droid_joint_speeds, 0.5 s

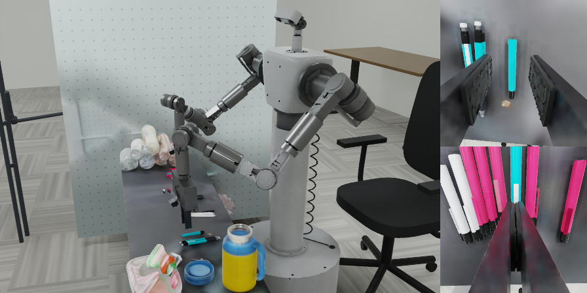R joints 140 -81 -114 -86 30 128 37, 438 -256 32, 1 -1 -100, -13 -99 1, 0. L joints -131 -91 125 -80 -25 115 -39, 566 295 59, -4 1 -100, -1 -100 -1, 31. Camera 943 1677 866, -32 -88 -34, -94 34 0

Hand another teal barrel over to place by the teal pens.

[0.00, 0.00, -0.01, 0.02, 0.00, -0.02, -0.01, 1.00, 0.00, 0.00, 0.00, 0.00, 0.00, 0.00, 0.00, 0.66]
